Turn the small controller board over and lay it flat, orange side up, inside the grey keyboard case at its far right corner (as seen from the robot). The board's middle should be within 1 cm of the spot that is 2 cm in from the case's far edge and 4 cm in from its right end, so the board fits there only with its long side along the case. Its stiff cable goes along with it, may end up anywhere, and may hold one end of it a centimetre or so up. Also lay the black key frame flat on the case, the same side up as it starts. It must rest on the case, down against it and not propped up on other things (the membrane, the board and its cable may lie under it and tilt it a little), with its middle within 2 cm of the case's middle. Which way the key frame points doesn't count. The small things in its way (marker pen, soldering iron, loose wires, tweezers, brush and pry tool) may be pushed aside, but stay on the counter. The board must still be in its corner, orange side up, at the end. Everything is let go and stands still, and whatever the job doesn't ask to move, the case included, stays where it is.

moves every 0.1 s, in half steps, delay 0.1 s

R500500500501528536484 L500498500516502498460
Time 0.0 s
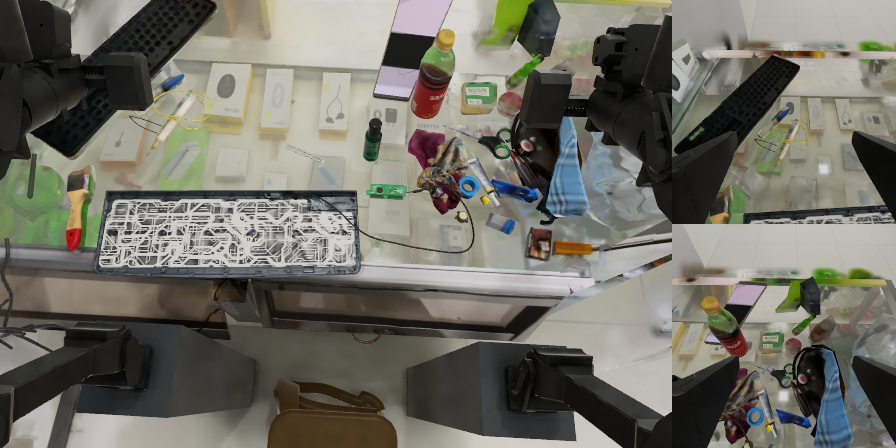C571 R578628343502564577600500498086 L424629349502565576600501496087

R500498500502556573484 L502496502533504496460
R500498500504570591500 L500496502541504497474
R500498500504570591505 L502494502543504496495
R500500500502570589500 L500494502541504495508
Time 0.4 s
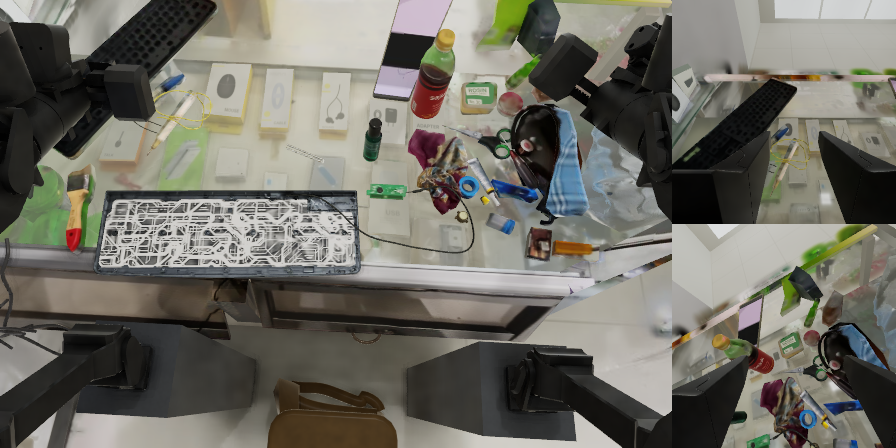C571 R578628343502564577581544462071 L424629350505547588600500494042

R500498500502570591500 L500494502541504495500
R502498498504570591500 L502494500541504497500
R500496500504570589500 L502494500543504498500
R500500498501542553500 L500492500527502498500
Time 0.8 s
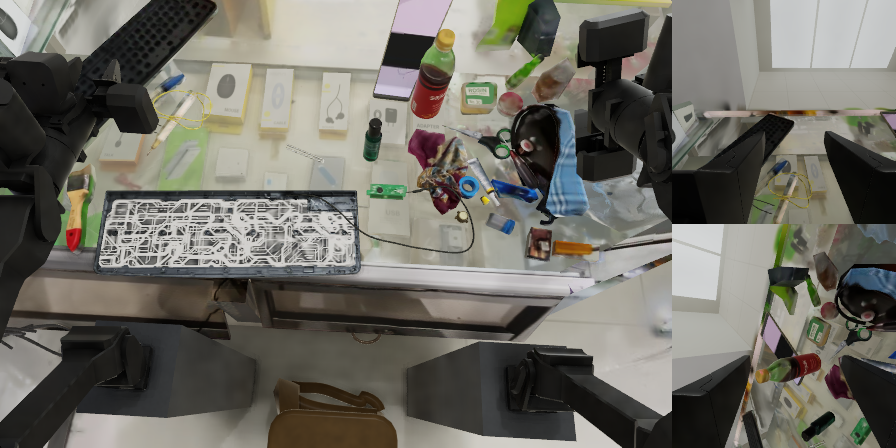C571 R577628343501563577505577437069 L425628350508517598600500491045

R500498500502514518500 L500496498508500499500
L500494498
hold
R500496500 L500494500
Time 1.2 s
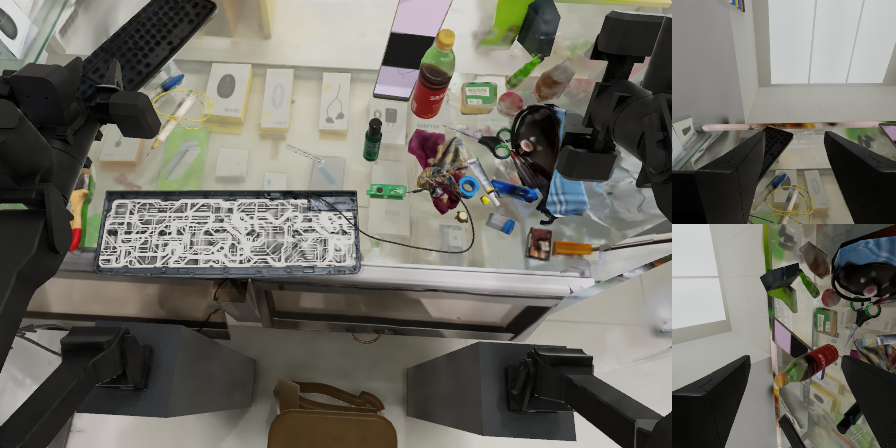C571 R577628343501563577495577437069 L425628350509514599600500491045

hold
hold
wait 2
R494510503496498501500
R470534516487494508500
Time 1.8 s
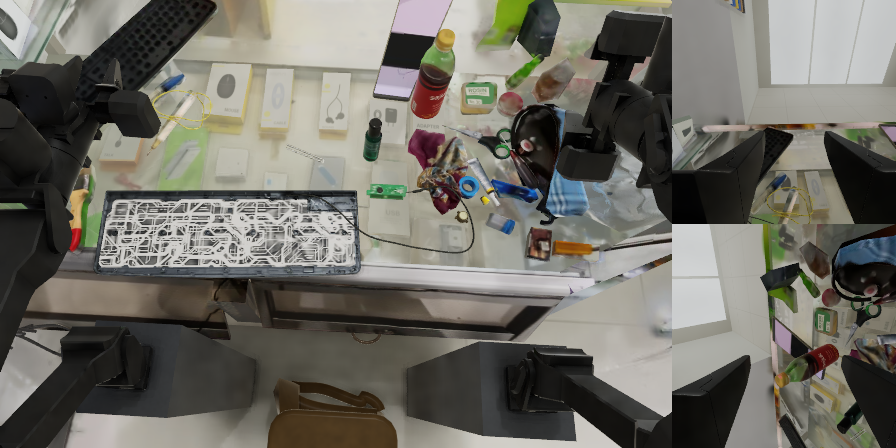C571 R577629343501564577495577437069 L425628350509514599600500491044

R439568530474488515500
R410602536459486521500
R387628529448484523500
R371646515440486522500
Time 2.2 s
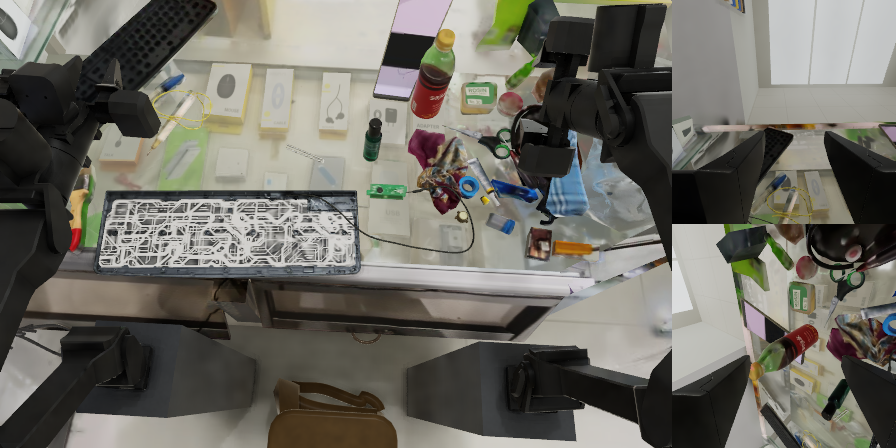C571 R561647348486581558493557418069 L425628350509513599600500491044

R368652494437488518500
R372650475436490511500
R383640458441492506500
R404620451447496501500
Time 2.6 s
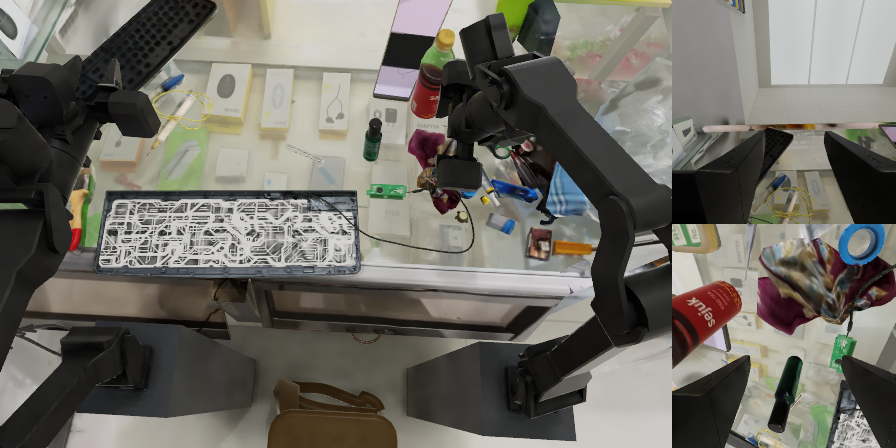C571 R535677343476595517496516401069 L425628350509513599600500491044

R431592456460498499500
R460554470476498499500
R485522488492500499500
R496504499
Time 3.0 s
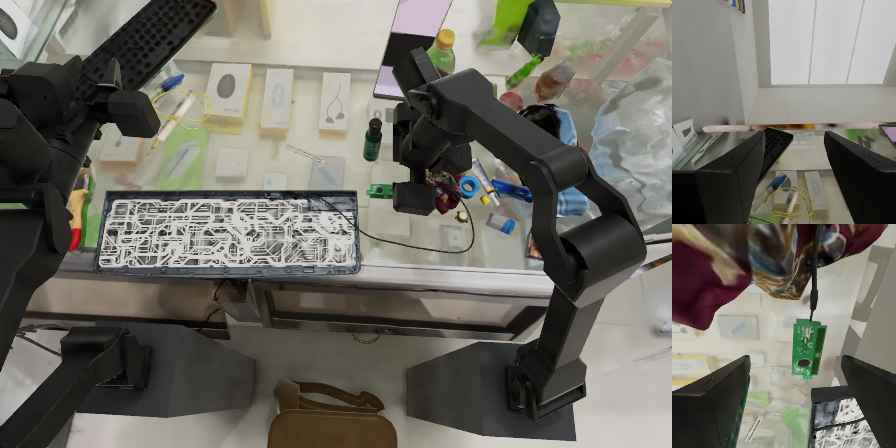C571 R526690336477597498497498400069 L425628350509513599600500491044

hold
hold
hold
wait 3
R503504496498500500484
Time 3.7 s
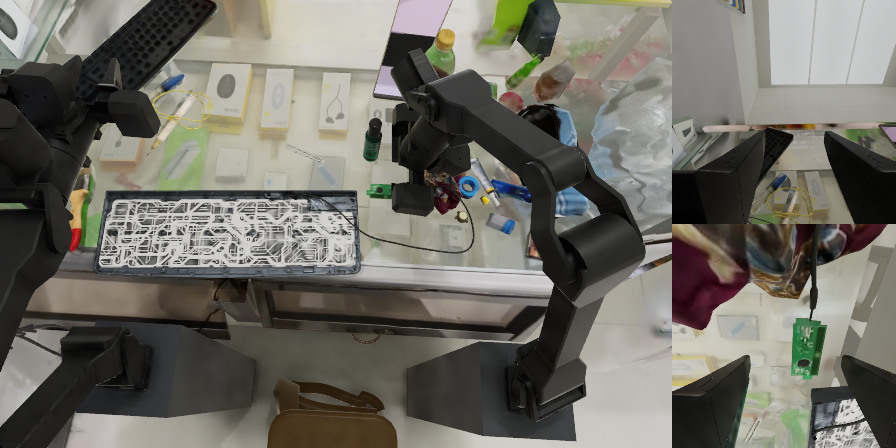C571 R526690337477597499496498400069 L425628350509513599600500491044

R501508492500500500484
R502510488500500500494
R502510488500500500506
R501506490
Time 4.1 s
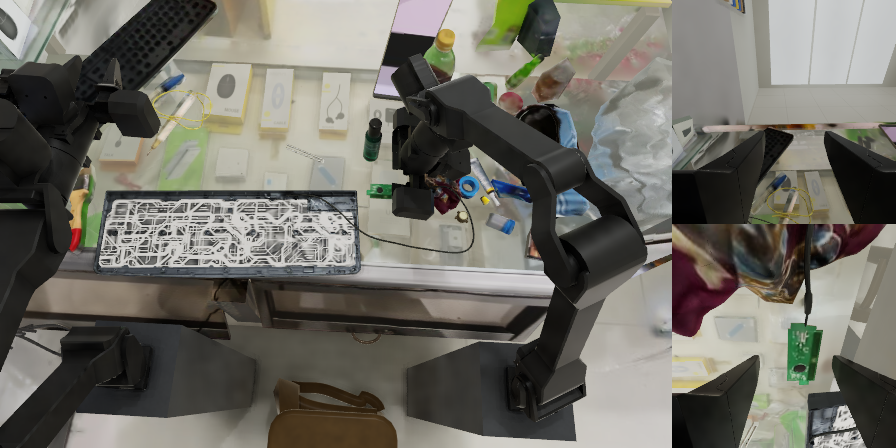C571 R526691335477597499496498400053 L425628350509513599600500491044

R501506492
R499506492
R501506494
R501508496500502500494
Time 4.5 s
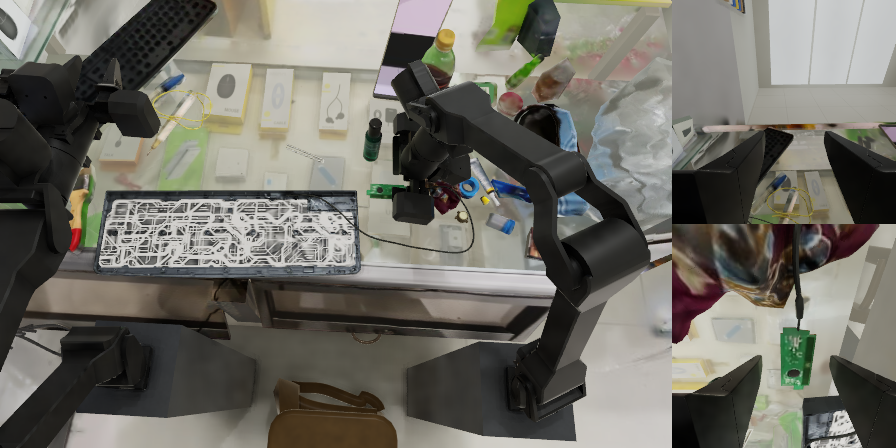C571 R526693334477597499496498400051 L425628350509513599600500491044

R498508498500502500494
R500508500
R500510498
R502512498
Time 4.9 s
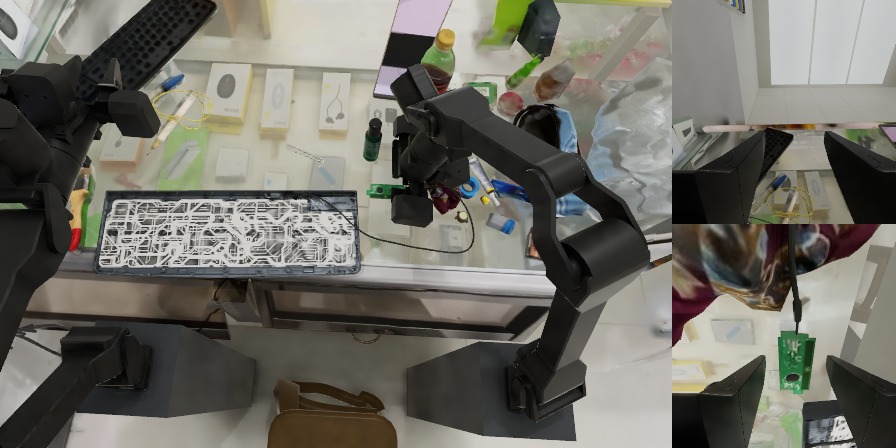C571 R526694334477597499495498400046 L425628350509513599600500491044

R500510498
R500510498
R500508500
R500504500498500500470
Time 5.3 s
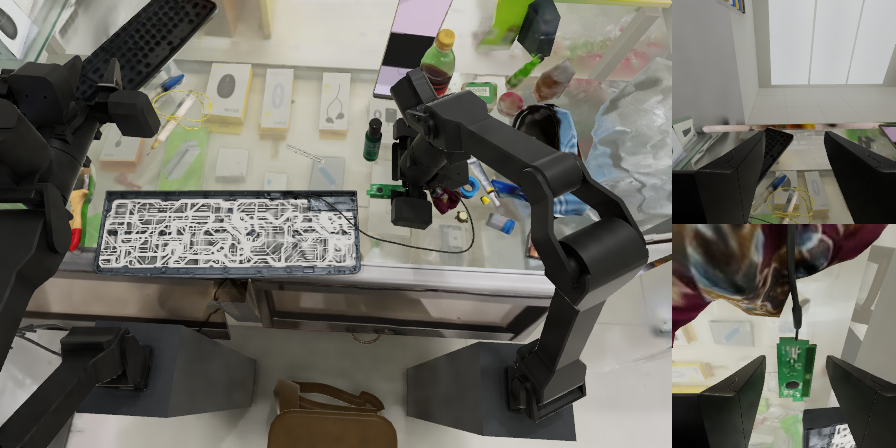C571 R526696333477597499495498400045 L425628350509513599600500491044

R500502498498500500471
R500502498500500500485
R498502498500498502494
R501504496498498500494
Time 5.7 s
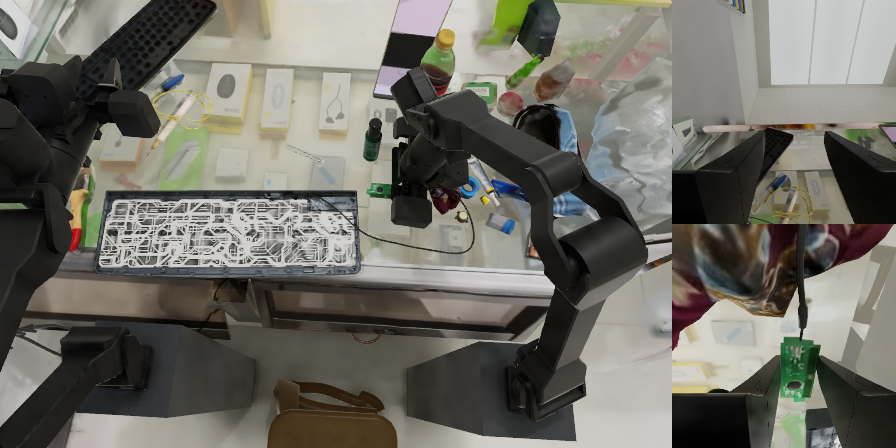C571 R526696334477597500495499400023 L425628350509513599600500491044

R500502498500500500494
R500500500500500500504
hold
hold
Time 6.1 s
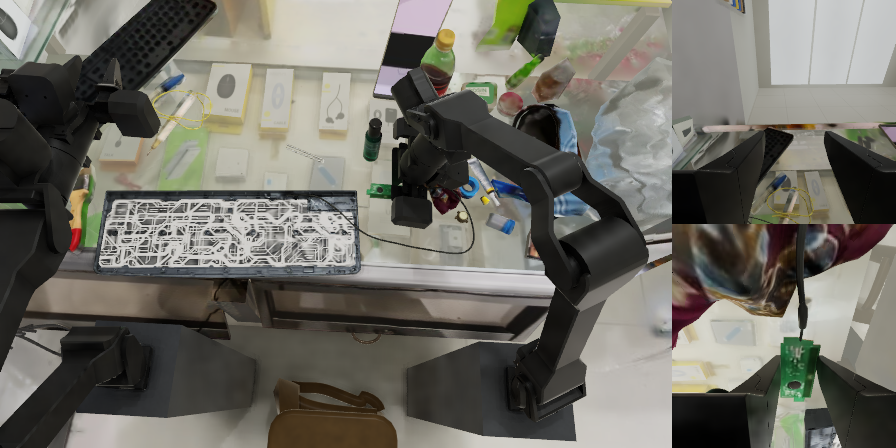C571 R526696334477597500495498400023 L425628350509513599600500491044

hold
hold
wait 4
R505464493
R508424489
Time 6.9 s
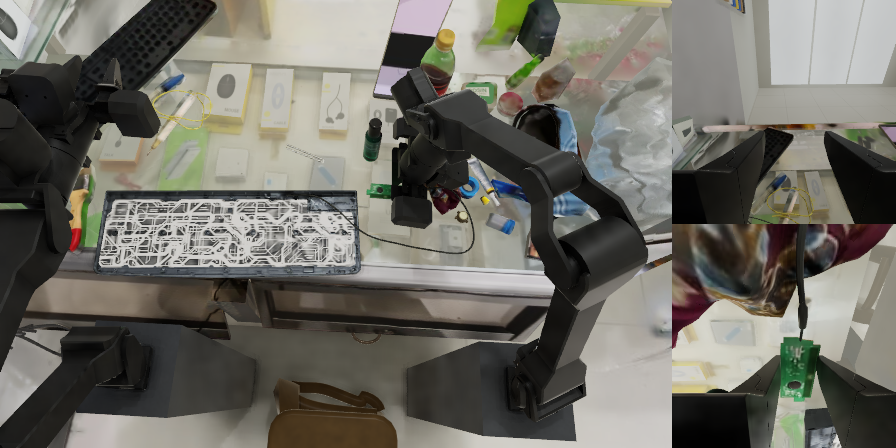C571 R526695334477597499495498400023 L425628350509513599600500491044

R494420467499486504500
R481434447499472506500
R463448445499464508500
R454450453499464510500
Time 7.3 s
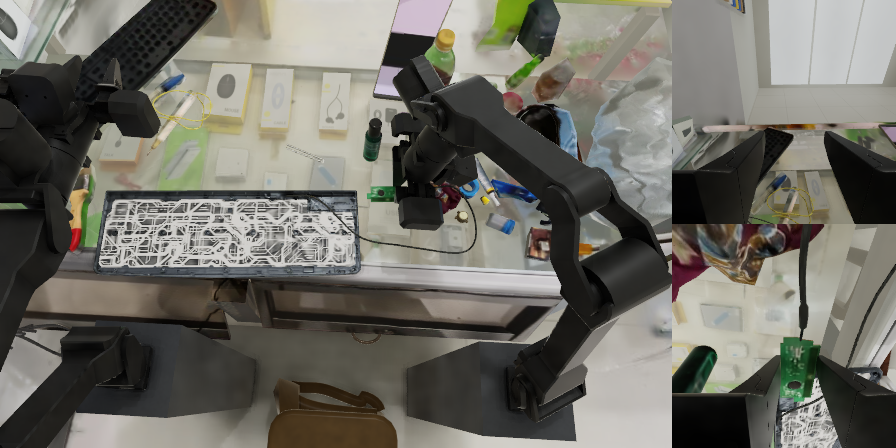C571 R525682326475597494507496400023 L425628350509513599600500491044

R444448466501464510500
R438446469501464508500
R431442471499464508500
R425438474499464510500
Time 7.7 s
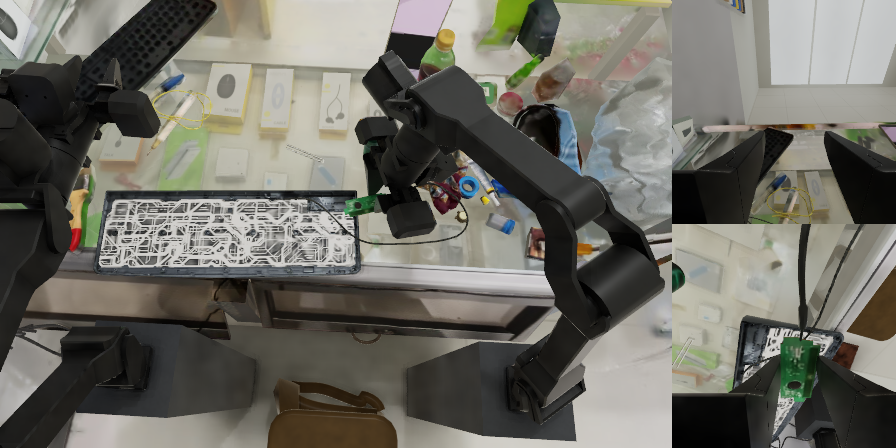C571 R513672318472595486532496405023 L425628350509513599600500491044

R418436477499464510500
R414434480499464508500
R449460487499478504500
R484484496502492502500
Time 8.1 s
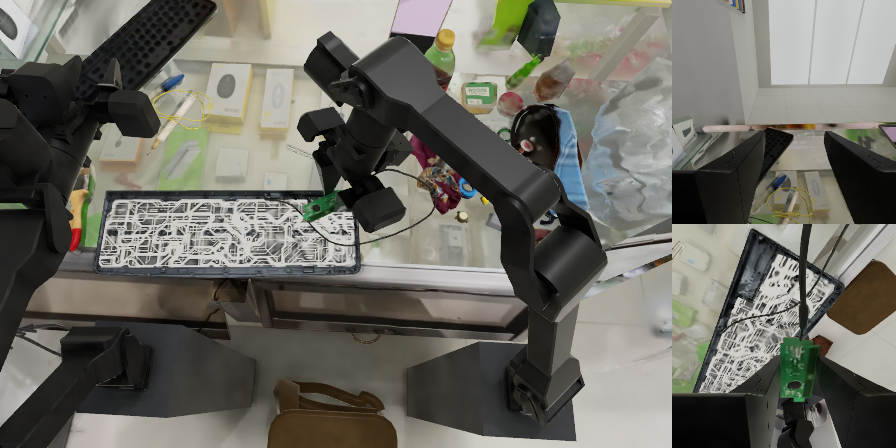C571 R498661314471593477554496416023 L425628350509513599600500491044

R501498504
hold
hold
R498496502
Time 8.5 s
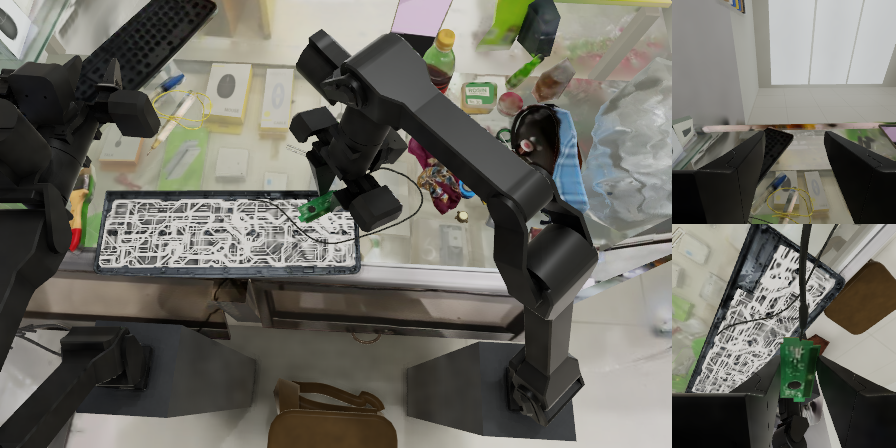C571 R497660314471593477555497417023 L425628350509513599600500491044

hold
hold
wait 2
L510504497500504500500
L540516491500514500500
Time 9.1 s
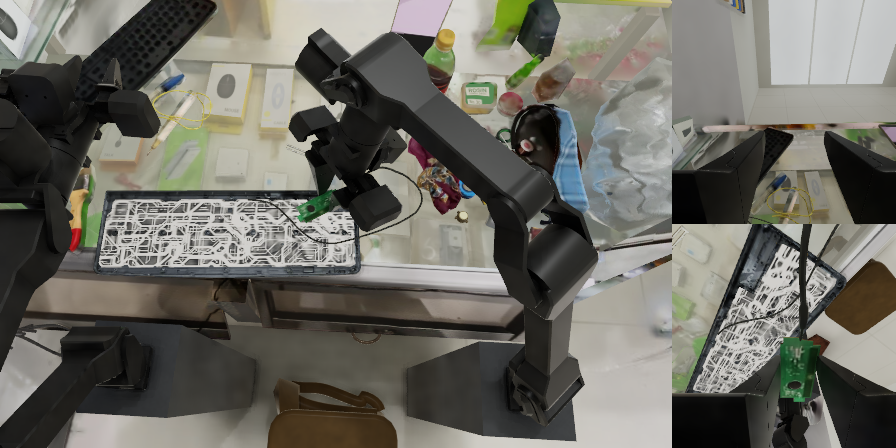C571 R497660314471593477556497417023 L425628350509513599600500491044

L577530482500526500500
L611542467498538500500
L634552448498548500500
L643560429500554500500
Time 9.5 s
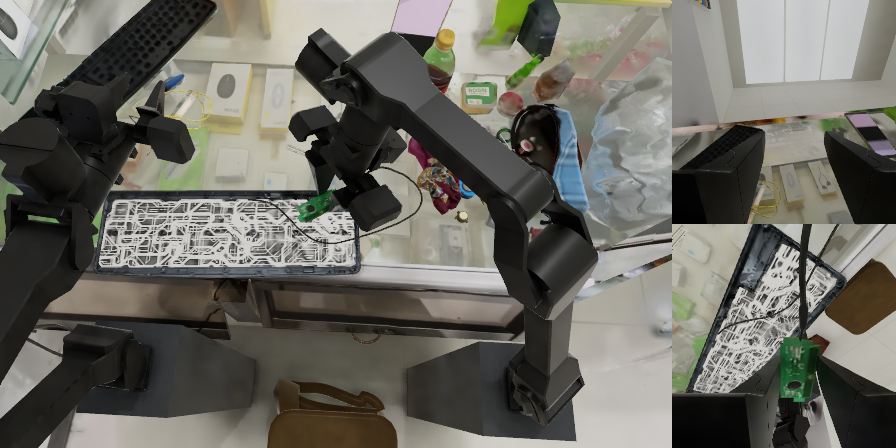C571 R497660314471593477556497417023 L446636344533514593594500467044

L644564408500556502500
L631564395498558502500
L614560386498556502500
L592556387500550500500
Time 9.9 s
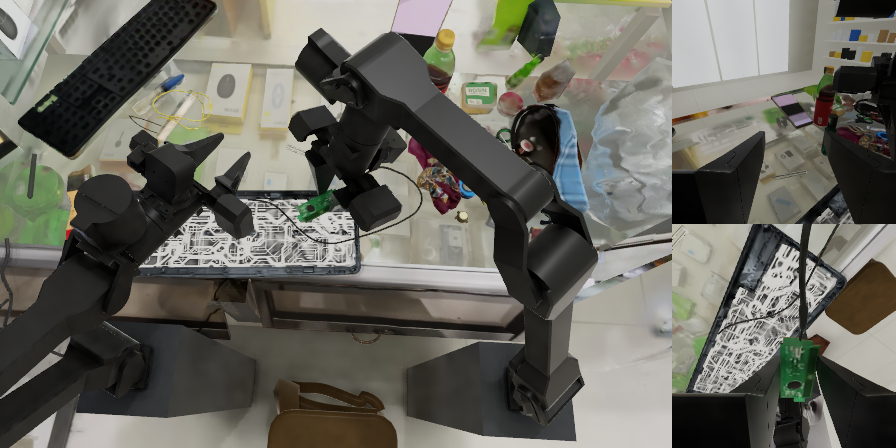C571 R497660314471593477556497417023 L473648323567516573574499433044

L570548399500544500500
L547538422500532502500
L525520451500520500500
L509508479500508500500
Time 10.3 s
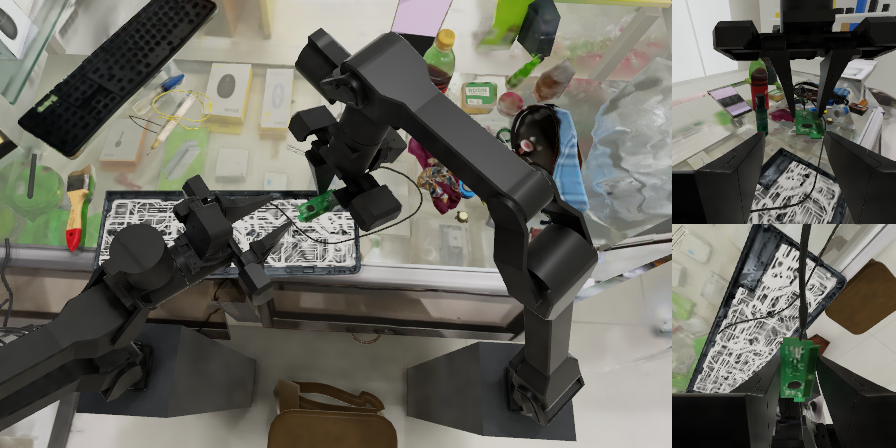C571 R497660314471593477556497417023 L483656307582516555556500417044

hold
hold
hold
L502496500
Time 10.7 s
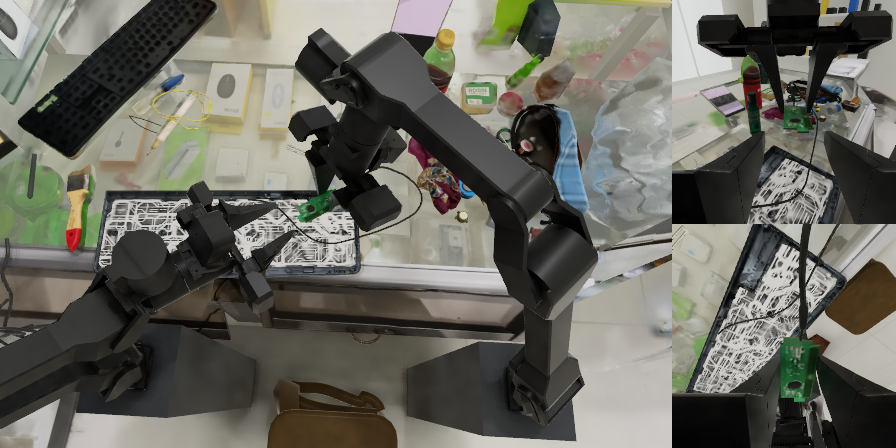C571 R497660314471593477556497417023 L484656306582516555555500417044

hold
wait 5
L504500503
L517504510
L534508519
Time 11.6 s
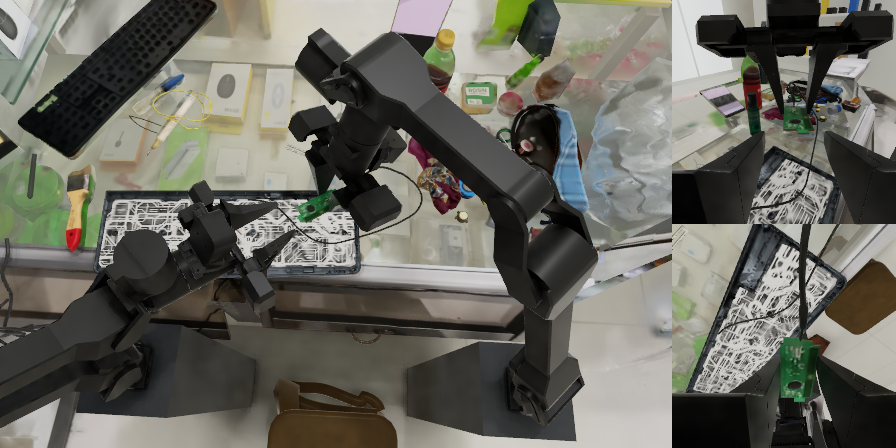C571 R497660314471593477556497417023 L485657307582517555555500417044

L541514522
L540518520
L526514514
L511506508
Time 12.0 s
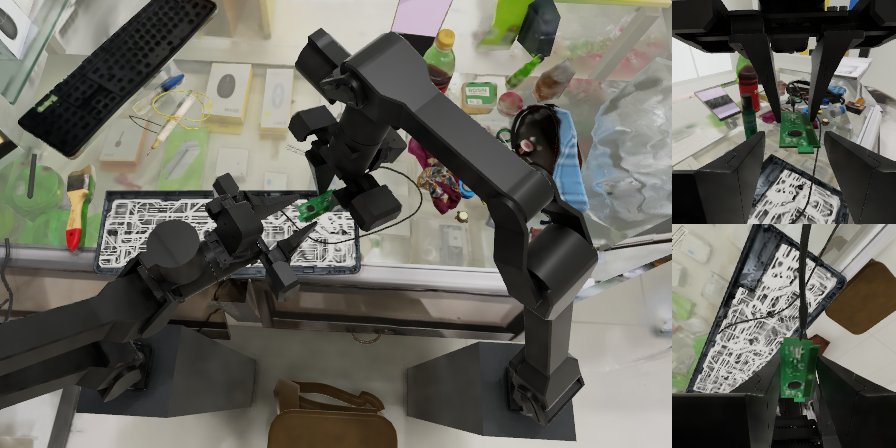C571 R497660314471593477556497417023 L492659311582516555555500417044

hold
hold
hold
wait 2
L500500500500500500471
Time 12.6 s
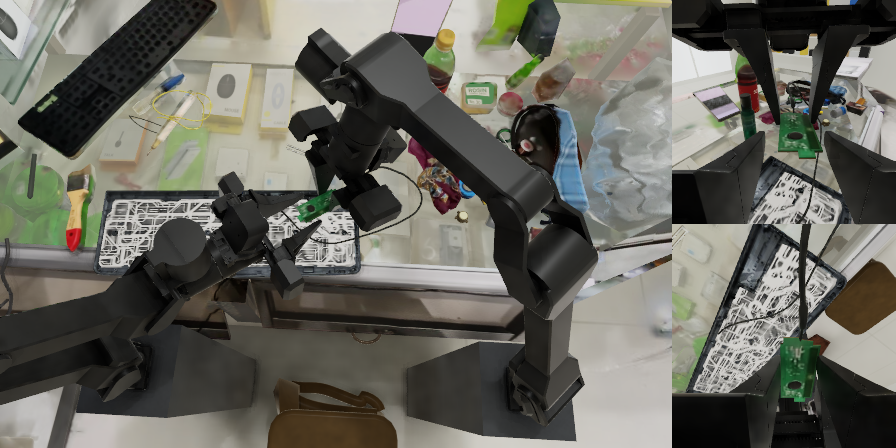C571 R497660314471593477556497417023 L493660311582516555555500417044

L500500500500500500471
L498502500500500500486
L500500500500500500494
L500500500500500500494
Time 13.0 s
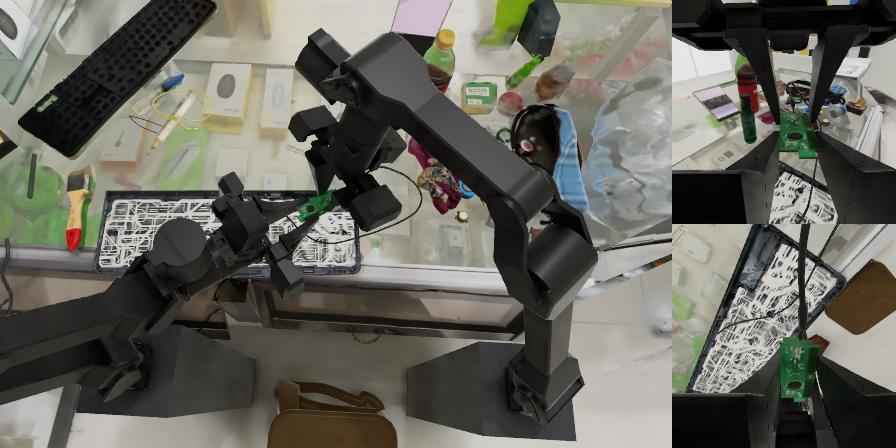C571 R497660314471593477556497417023 L493660311582516554555500417023

L500502500500500500494
hold
hold
hold
hold
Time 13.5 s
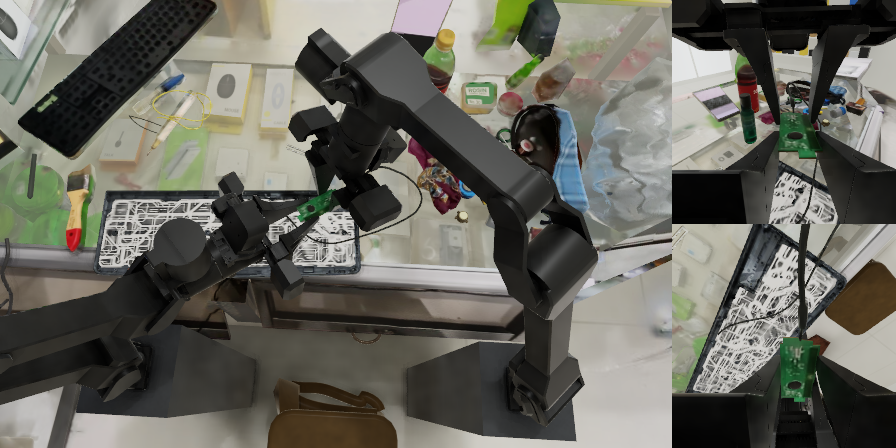C571 R497660314471593478556497417023 L493660311582516555555500417023

R500500498500500500519
R500500500500502500519
R500500500500500500512
hold
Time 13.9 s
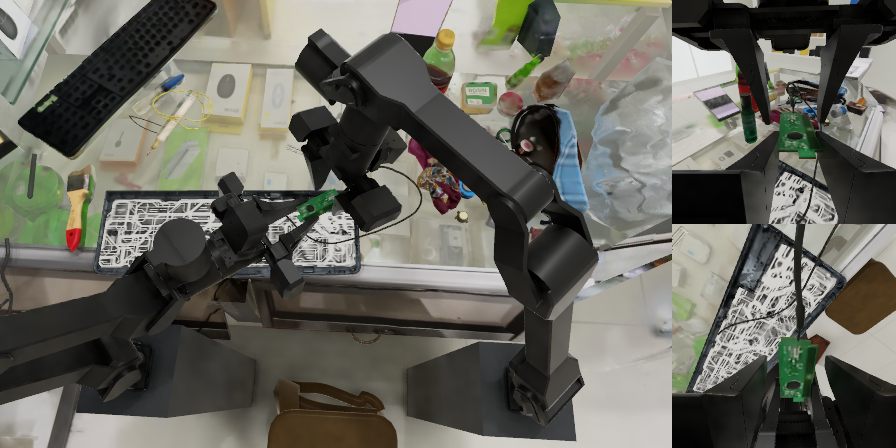C571 R497660314471593478555497417042 L493660311582516555555500417023

hold
hold
hold
R500502500500500500512 L500498500537506523490
R498502500500500500512 L500500500574514548490
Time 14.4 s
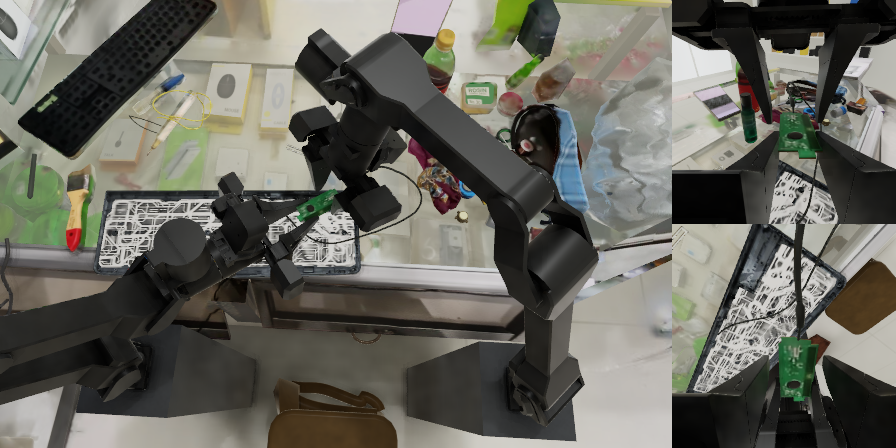C571 R497660314471593478555497417044 L493660312582516555555504417023

R500502502500500500505 L500500500595516561504
R500504502 L500498500593516559500
R500504502 L500500500591514559500
R498504502 L500500500591514559500
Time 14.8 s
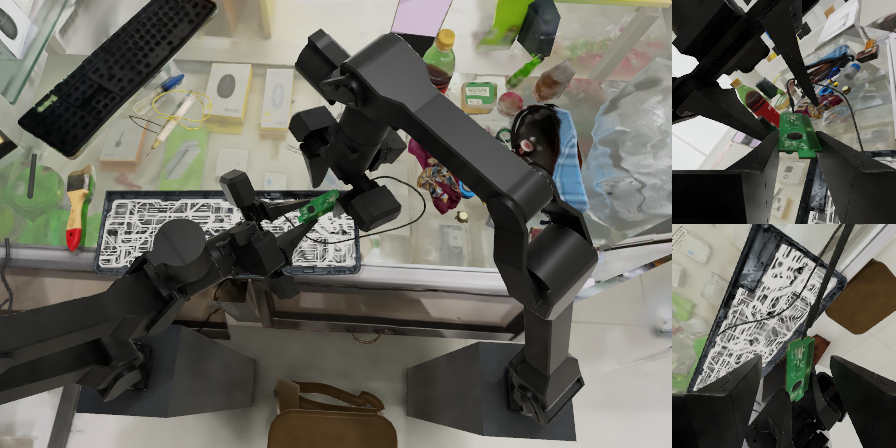C571 R497660314471593478555497417052 L492660312582516554530569434023

L500502500593516561500
R500504500 L500500500593516561500
R500504502 L500500500593516559500
R500504502 L500498498591516559500
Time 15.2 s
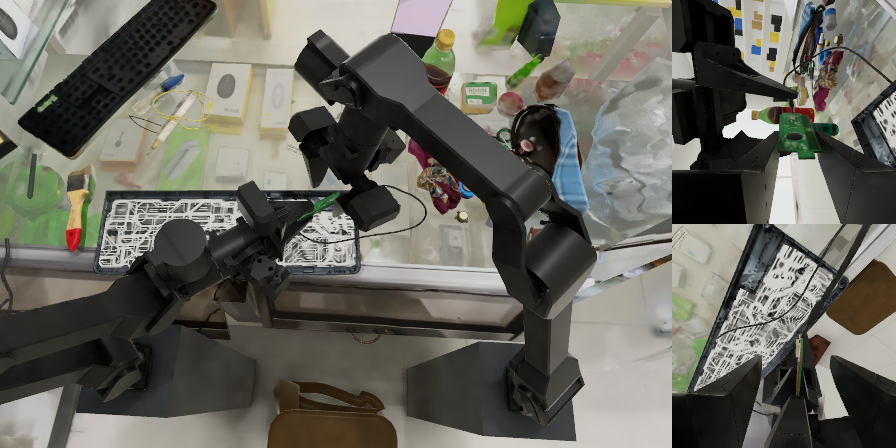C571 R496661314471593478555497417052 L492660312582516555487599491023

R498504502 L500498500591514559500
R498504502 L500500500593514559500
R500504502 L500498500593516559500
R500504502 L500502498591516561500
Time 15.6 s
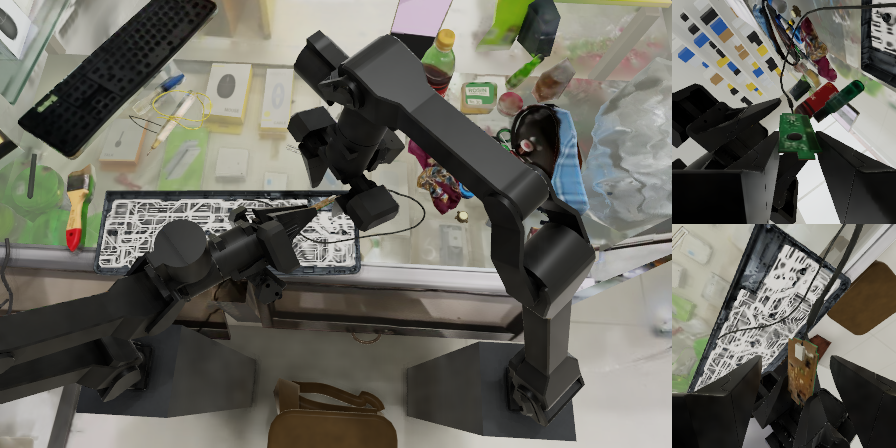C571 R496662315471593478555497417052 L492660312582515555450565558023

R498504502 L500500502593514561500
L500498500593516559500
L500498500554510534500
L500500500517502510500
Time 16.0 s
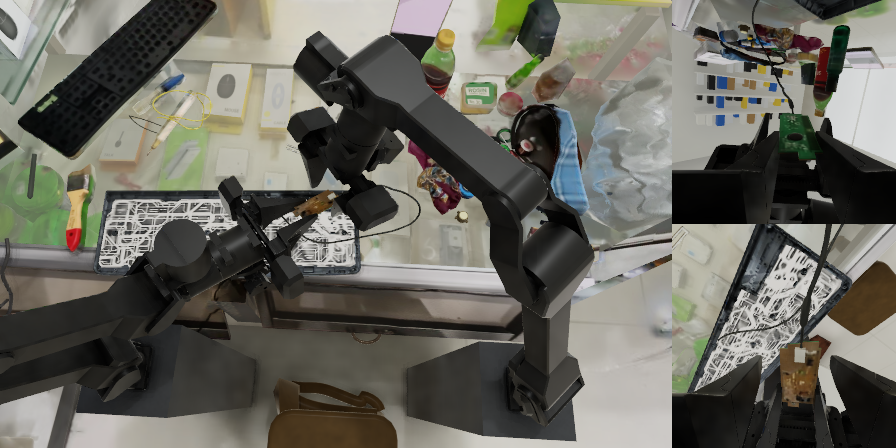C571 R496662315471593478555497417052 L492660312582516555444507583023

hold
L500500498500500500490
L498500502502500500504
hold
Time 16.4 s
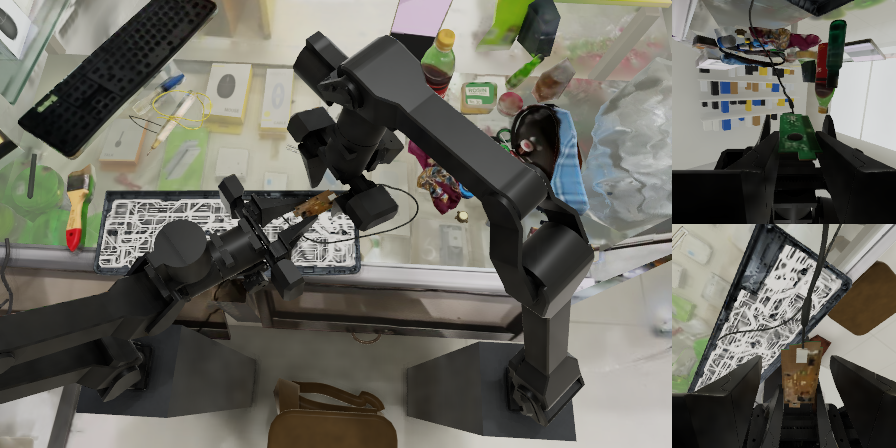C571 R496662315471593477555497417052 L492660312582516555444503583023

hold
hold
L500500500500500500490
hold
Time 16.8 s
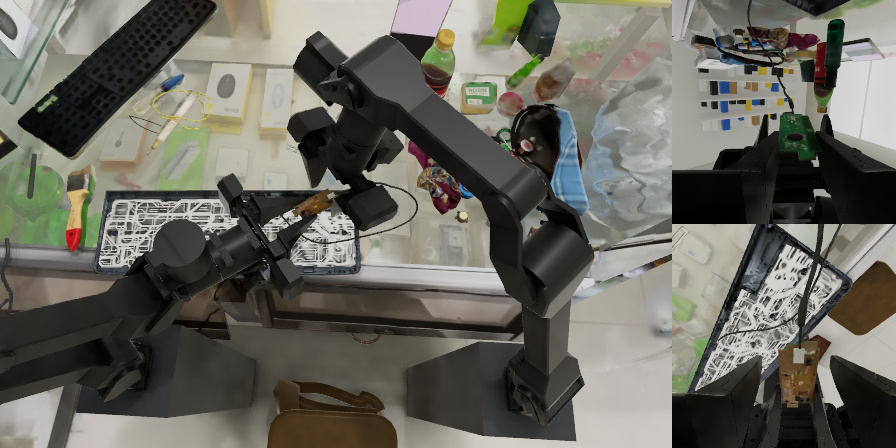C571 R496662315471593478555497417052 L492660312582515555444503583023

R502500500500500500483 L500500498500500500504
R502498502500500500483 L500500500
R500500502500500500475
R500500502500500500487
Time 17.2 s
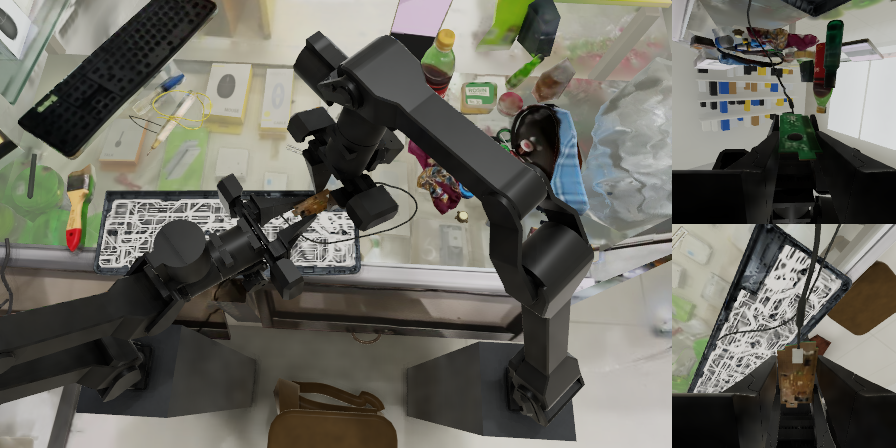C571 R496662315471593477555497417026 L492660312582516555444503583023

R500500500500500500490 L502498498500502500490
R500500500500500500493
R500500500500500500493 L500498500500500500504
R500500500500500500493
